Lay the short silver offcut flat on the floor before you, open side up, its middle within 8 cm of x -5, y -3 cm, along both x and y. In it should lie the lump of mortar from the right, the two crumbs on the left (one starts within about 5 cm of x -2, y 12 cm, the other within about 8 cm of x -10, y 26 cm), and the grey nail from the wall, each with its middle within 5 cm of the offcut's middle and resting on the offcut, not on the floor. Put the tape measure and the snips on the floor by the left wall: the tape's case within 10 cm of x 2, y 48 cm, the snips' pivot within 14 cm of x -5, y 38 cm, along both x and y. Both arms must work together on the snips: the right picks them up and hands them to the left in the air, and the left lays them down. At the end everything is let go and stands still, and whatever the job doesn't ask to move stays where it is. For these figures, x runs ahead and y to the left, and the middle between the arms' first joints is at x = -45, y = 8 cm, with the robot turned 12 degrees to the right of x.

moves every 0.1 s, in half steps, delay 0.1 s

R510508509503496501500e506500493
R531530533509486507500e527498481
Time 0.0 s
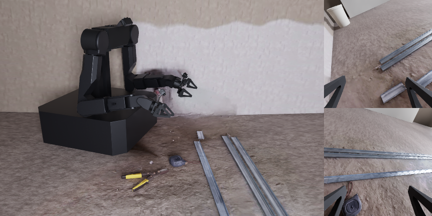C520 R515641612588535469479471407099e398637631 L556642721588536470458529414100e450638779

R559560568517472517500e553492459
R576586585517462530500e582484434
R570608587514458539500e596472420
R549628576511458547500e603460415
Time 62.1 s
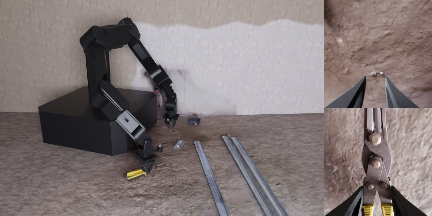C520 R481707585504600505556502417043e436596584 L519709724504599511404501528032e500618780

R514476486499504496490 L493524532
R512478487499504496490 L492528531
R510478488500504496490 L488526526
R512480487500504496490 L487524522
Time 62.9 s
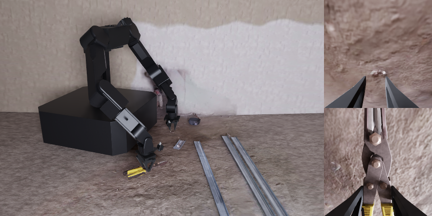C520 R482705585504600505556502417043e434595582 L520714728505599513403501526032e499619780

R511488483499504496490 L483512506
R509490484 L484510508
R502494489 L484510508
R500498496 L485510506
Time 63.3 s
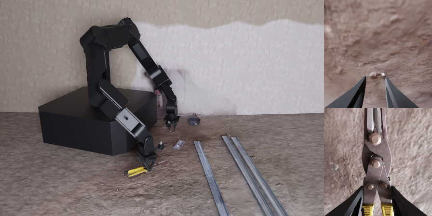C520 R483703584505600504555501416043e434594582 L520715728504599513403501526032e499619779

L491506503
hold
hold
hold
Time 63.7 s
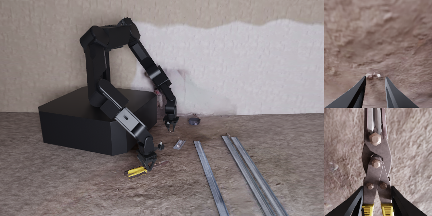C520 R483703584505600504555501416043e434594582 L518715729503599514403500526032e498619779

L501502497499502503500
L504504494
L511504494501504502500
L514502491
L519498493
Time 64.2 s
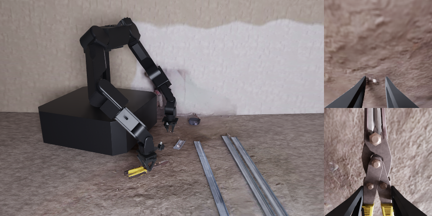C520 R483703584505600504555501416043e434594582 L517717728500599513404496528032e498620778

L500500500500500500500
hold
L502498499
L504494499
L504494499
L504496500500500500469
L505496502500500500469
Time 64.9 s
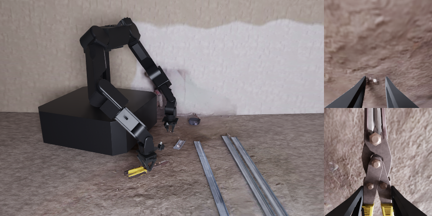C520 R483703584505600504555501416043e434594582 L517717728500599514404497528018e499620778

L505496502500500500483
L505496502
L508498504
L506498504
L503484503
L503470501
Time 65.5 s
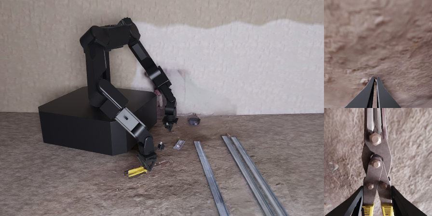C520 R483703584505600504555501416043e434594582 L516717729500599515404496529005e499620778

L510456479494500500496
L519450470491500499496
L530458448487500499496
L541464432485500499496
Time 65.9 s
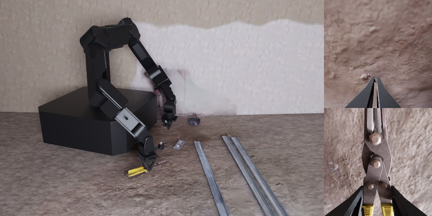C520 R483703584505600504555501416043e434594582 L515710724499599512405495531005e500619778

L543470425485498501496
L535478408482500502496
L530484412482500502496
L535488421485500501496
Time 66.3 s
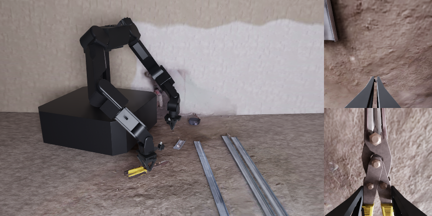C520 R483703584505600504555501416043e434594582 L521706709497600501406497533005e504618771

L528490449492500501496
L527494445492500501496
L528500437488500502496
L533498428489500500496
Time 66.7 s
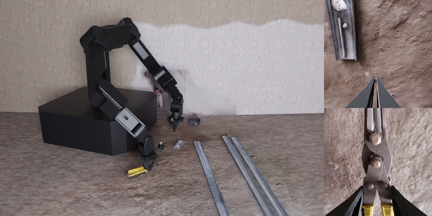C520 R483703584505600504555501416043e434594582 L525706698494600493406497533005e507617763

L524496444493502498496
L516504462494502500496
L516512473
L517510470498500501496
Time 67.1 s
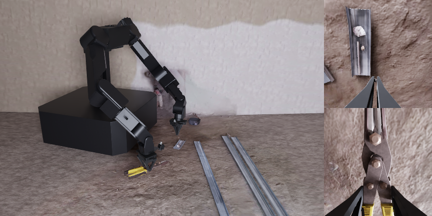C520 R483703584505600504555501416043e434594582 L527707690493599488406498534005e509615754

L517504464
L516502473497502499496
L513502483
L509506490
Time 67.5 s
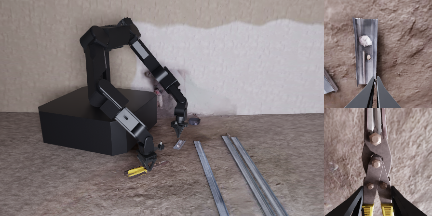C520 R483703584505600504555501416043e434594582 L529709686492599485406498535005e510614748

L509508488
L507508485497500499496
L509506484
L511502490
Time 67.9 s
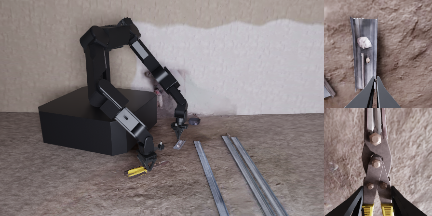C520 R483703584505600504555501416043e434594582 L528711685491598485407497536005e510614745

L511498490
L511496490
L510494488
L508492486
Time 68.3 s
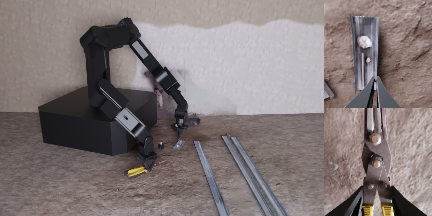C520 R483703584505600504555501416043e434594582 L529712685491599485406497535005e510614744

L508492486
L508492486
L505494490
L502498495
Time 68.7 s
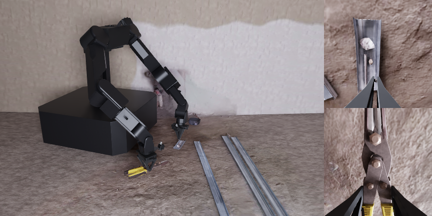C520 R483703584505600504555501416043e434594582 L530711684492598484407498536005e510614743

hold
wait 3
R503494508503500497490 L504502499
R506488515509502495490 L507504495
R512478532520502491490 L511508494
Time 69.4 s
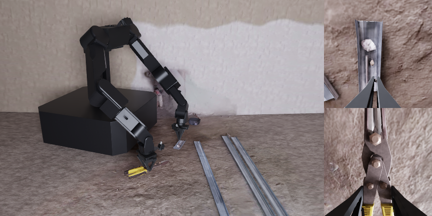C520 R484702584507600506553502415043e433593581 L530712683492598484407498535005e510613741

R517470547529500485490 L511512496499500498496
R521466556532502484490 L509514501
R519464557532502484490 L503516508
R517464558532502484490 L503512508
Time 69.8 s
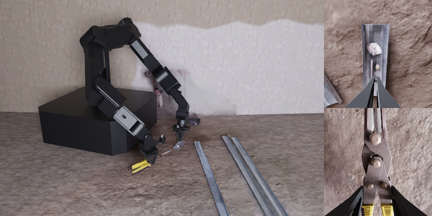C520 R489695593519594527552513416043e431592579 L532714682493598483407500536005e510612737

R516466560534502483490 L501508504
R514468561534500483490 L501502504502500499514
R512468562535502485490 L501500502502500499508
R513466559534502483490 L500492500500500500506
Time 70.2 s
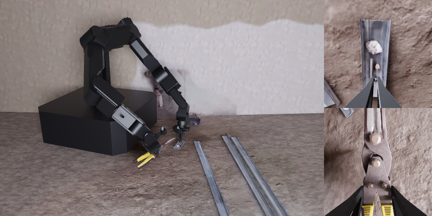C520 R494687603532582548553527420043e429591579 L532715682493599484406499535014e510612736

R513466559534502483490 L498486501
R514466561535502485490 L500470500
R516468562534502483490 L501460508
R520470565534502483490 L504448511491496510508
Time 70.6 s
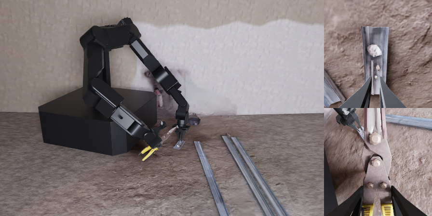C520 R498678612543564564555538426043e428593579 L532709681495599486407500537013e511612739

R521474569537502484490 L498440505487494516508
R526480576537500484490 L500434496483492519521
R525484574535500485490 L500430489481492524517
R516492554523500492490 L508452499489494517509
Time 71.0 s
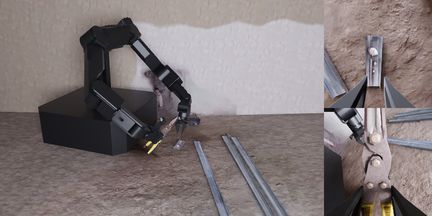C520 R503671623551540576560548435043e429597582 L529697678479595476407489535035e513611747

R512492549523502492490 L518446498487492516518
R514486555529502487490 L511432496483490523517
R514492557524500491490 L518448504489492517510
R516492562524498491490 L520448501487492517516
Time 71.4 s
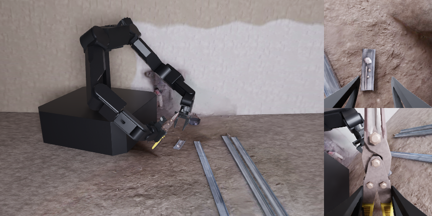C520 R506668628555526579561552441043e431601585 L529686675468589467408480534052e515609748

R515482565529498487490 L511436494484490525516
R516490554522500490490 L518454504491490516509
R513488559526500488490 L518454502487490517508
R513480564533500486490 L509440497482490528508
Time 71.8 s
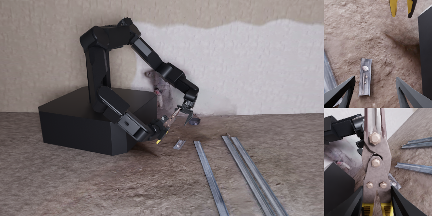C520 R508663635557506582566555449043e434606590 L527674670455578456412468534070e516608749

R514490557523500492490 L519462506491490516505
R516490560523498492490 L519462499491490516500
R516480560531500486490 L506448493484492527500
R526482571528500490490 L509444488482490528500
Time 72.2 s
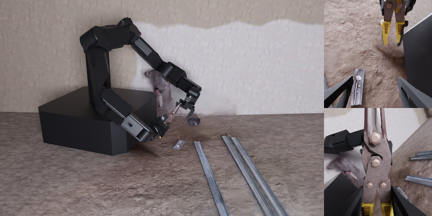C520 R512659642559487580571557457043e437610595 L528663668445564446416457534074e517606749

R525488574519500495490 L510450488486490524500
R514490557515498494490 L501466491489496517500
R510490545511498496490 L497476492492498514500
R513498546 L496476489492498514500
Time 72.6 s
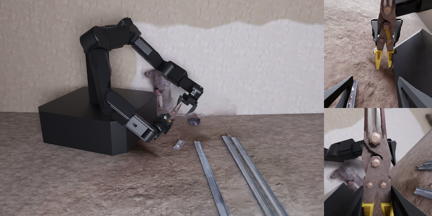C520 R516657650558480579572557461043e440614600 L530653665440549436422448534074e518605748

R512494545506498500490 L497480491495500510500
R508494544506496500490 L497482491495500508500
R505490543508496497490e517502511 L498486494496500506500
R503490544508494497490e517500511 L499490496496498506500
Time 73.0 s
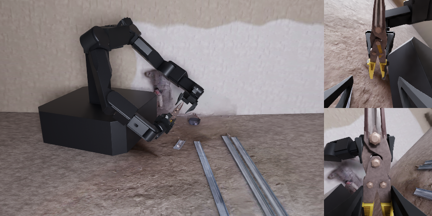C520 R519657651561479576571558459043e441615601 L529650663438543434425444535074e518604747

R500490547504490499490 L499490496496498506500
R510486543504494499490 L498486494495498508500
R512482545505494496490 L495488498496500508500
R506484545505492496490 L497492497
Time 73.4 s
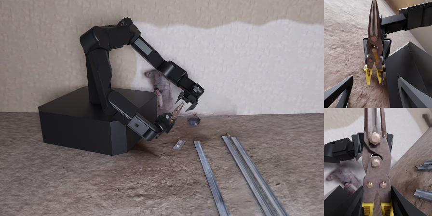C520 R519658653561480577570558459043e442615602 L529647663437538432427442536074e518604746

R504486541505492496490 L497496497
R502486535505492496490
R502486533505492496490 L497496499
R504488533503494497490
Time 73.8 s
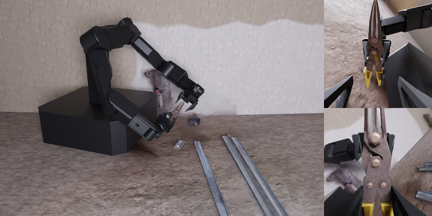C520 R519657654560479577571558460043e443615602 L529647663437538432427442536074e519604746

R504490533504494499490
R500488528504494499490
R501492515
R503494503
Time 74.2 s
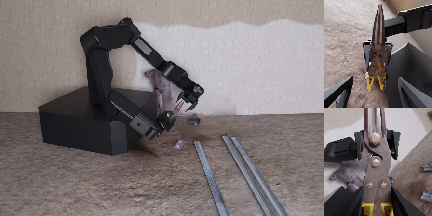C520 R519656658558478578572558463043e444615603 L529647663437537432427442536074e519604746

hold
hold
hold
hold
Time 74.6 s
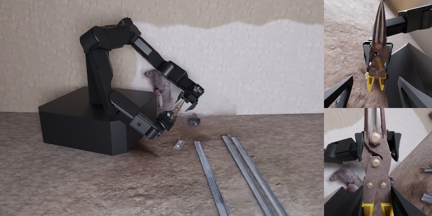C520 R520656658558478578572558463043e444615603 L529647663437537432427441536074e519604746

L497496491
L495492481
L486486467
L482484456
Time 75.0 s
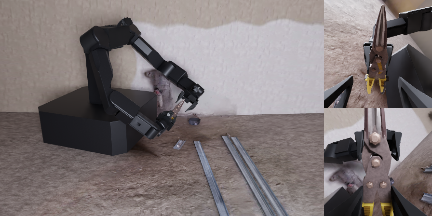C520 R520656658558478578572558463043e444615603 L529647660437537432427440534074e518604746

L483484466
L483494472
L486502480
L481502477
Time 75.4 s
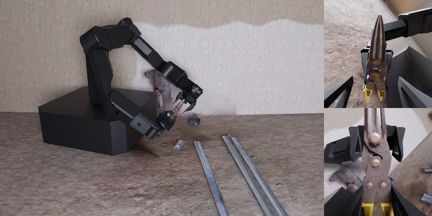C520 R520656658558478578572558463043e444615603 L526646655437538433427441535074e518605743

L479502478
L484500485
L485506488
L485508488
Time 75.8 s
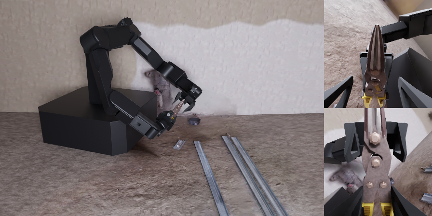C520 R520656658558478578572558463043e444615603 L524645652437538433427442536074e517605741

L483510483
L482510485
L488508491
L494508500
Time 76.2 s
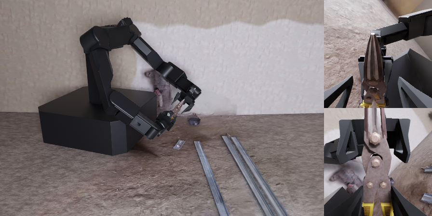C520 R520656658558478578572558463043e444615603 L523645650436538433427443537074e517605740

L496508500499498503460
L496506500499498503460
L494508500499498503460
L492508501499500503461
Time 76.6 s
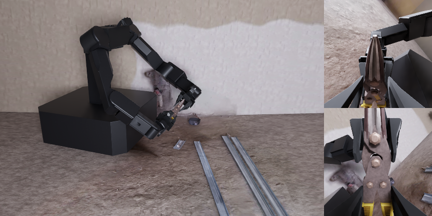C520 R519655658558478579573558464043e444615603 L523645650437538432427442536038e517605740

L492510503501500502464
L492506501501500502464
L493506498501500502464
L494506500
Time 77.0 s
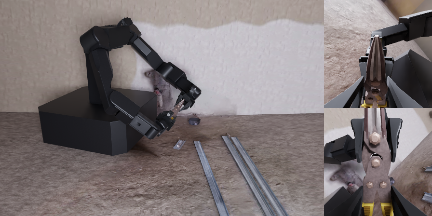C520 R519656659557478579572559464043e444615603 L523645650437537432427442536038e517606740

L494506500
L494504500
L496506500
L496504500
L496504500
L496504500
L498504501
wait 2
R501498497499500498535
R501498497499500498535
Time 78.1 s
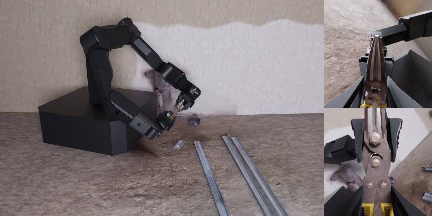C520 R519656658558478578572559463046e444615603 L523646650437537432427441536038e516606740

R501500497500500500531
R494508502499498503511 L511484496
R488514496 L519478499496500495490
R483514487 L521478505496500495490
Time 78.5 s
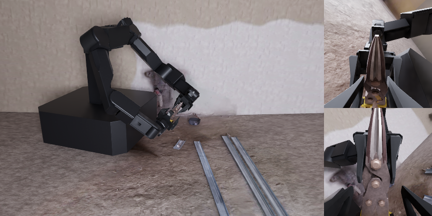C520 R520654658557476578573558464076e444615603 L521649651436537433428440535038e515608740

R474516469 L529482521
R466520453 L533486537
R467524440493504505500 L543496552509494495490
R468528431488506509500 L549510569518490491490
